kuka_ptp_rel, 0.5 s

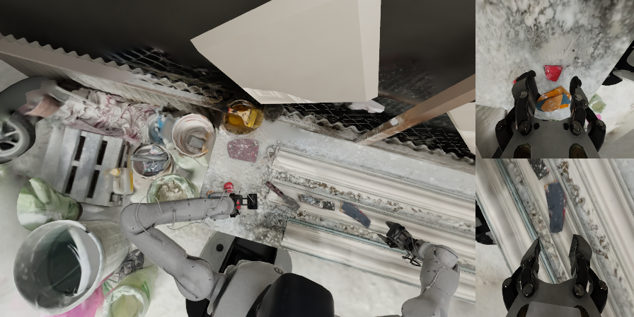R joints 39 -45 -95 -61 -42 -52 -55, 441 -425 118, 16 64 -76, 96 -28 -3, 58. L joints -6 -13 28 -132 22 -6 -49, 271 219 64, 12 -27 -95, -90 -44 1, 61. Camera 287 221 1438, 14 6 -99, 41 -91 0

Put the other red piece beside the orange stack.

R: GRIP(59.4)
L: PTP_REL {A1 -3.44, A2 3.51, A3 -2.16, A4 -2.60, A5 -3.68, A6 -2.41, A7 -4.17}
L: GRIP(61.5)
